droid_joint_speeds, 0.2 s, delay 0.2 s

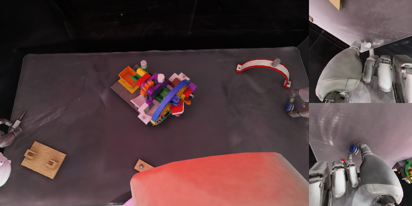R joints 21 -65 60 79 -121 19 -1, 449 -458 28, 0 0 -100, -95 31 0, 40, tips -50 -70 200, -47 -119 200, -25 -78 97, -5 -81 91, 14 -87 81. L joints 66 -73 -32 66 -26 -36 12, 406 593 15, 52 -22 -83, 40 91 1, 26, tips -46 77 196, -45 111 195, -27 76 99, -5 79 94, 13 84 84. Camera 175 75 803, 37 -1 -93, -3 -100 0

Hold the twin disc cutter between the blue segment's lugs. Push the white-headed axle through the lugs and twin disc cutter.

[-0.01, 0.01, -0.01, -0.02, -0.01, -0.03, 0.00, 0.55, 0.000, 0.000, 0.000, 0.000, 0.000, 0.000, 0.000, 0.000, 0.000, 0.000, 0.000, 0.000, 0.000, 0.000, 0.000, -0.03, 0.04, 0.01, -0.05, 0.03, 0.00, 0.02, 0.69, 0.000, 0.000, 0.000, 0.000, 0.000, 0.000, 0.000, 0.000, 0.000, 0.000, 0.000, 0.000, 0.000, 0.000, 0.000]
